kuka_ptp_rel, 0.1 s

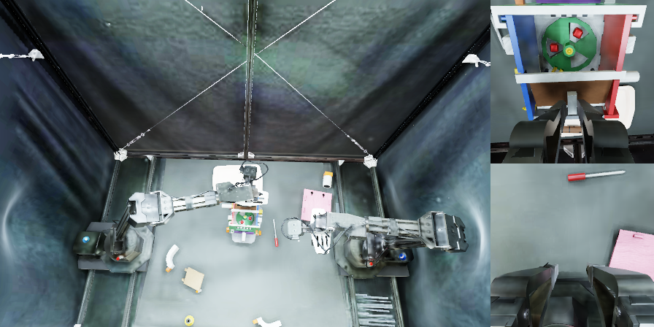R joints -8 -27 39 0 77 -7, 26 -263 171, 0 -1 -100, 100 0 0, 32. L joints 14 28 -24 14 82 -75, 159 -4 158, 24 1 -97, 6 100 2, 9. Camera -212 12 1254, 44 -1 -90, 2 -100 2

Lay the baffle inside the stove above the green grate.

R: GRIP(32.4)
L: PTP_REL {A1 0.02, A2 0.09, A3 -0.19, A4 -0.02, A5 0.11, A6 0.04}
L: GRIP(0.0)
